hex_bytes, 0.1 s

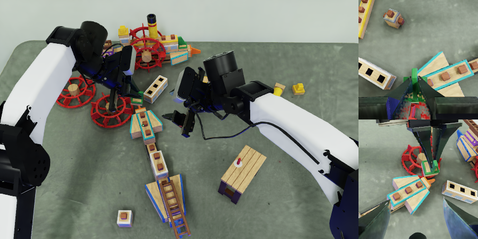R -20 534 429, -72 60 34, 26 -22 94, 59. L -111 571 496, 57 81 13, -4 18 -98, 5. Camera 708, 0 81 58, 100 0 0

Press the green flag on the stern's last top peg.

8008008008008008005268268327FB7D883086AFFF
